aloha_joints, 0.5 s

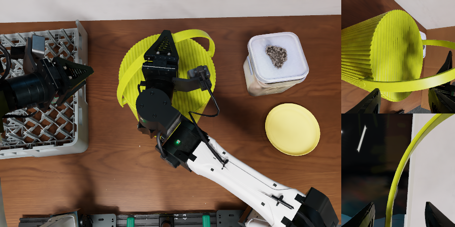R joints 52 89 72 22 60 83, 384 -15 410, 99 -16 4, 4 -4 -100, 45. L joints 7 81 96 -69 49 -31, 323 162 386, 49 -69 -53, 10 -56 82, 45. Camera 66 -15 885, 32 -1 -95, -3 -100 0
[0.115, 1.406, 1.672, -1.198, 0.852, -0.548, 0.49, 0.911, 1.554, 1.249, 0.391, 1.049, 1.456, 0.50]

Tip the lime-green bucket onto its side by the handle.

[0.115, 1.406, 1.672, -1.192, 0.852, -0.548, 0.50, 0.877, 1.580, 1.296, 0.369, 1.006, 1.480, 0.49]
